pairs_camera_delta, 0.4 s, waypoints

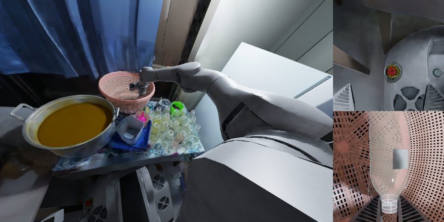R -265 -156 904, -38 21 90, -18 -97 15, 27. L -440 516 453, -37 37 85, 87 -17 46, 119. Base. Head -30 50. Camera 649, 24 -67 -71

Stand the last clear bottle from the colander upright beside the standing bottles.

R: position x=+15 y=-17 z=-37 rotation rx=+0.0 ry=+0.2 rz=-0.1 grip=-3 | L: position x=+0 y=+0 z=+0 rotation rx=-0.1 ry=+0.0 rz=+0.1 | base forward=+0 left=+0 turn_left=+0.0 | head pan=+0.1 tilt=-0.1
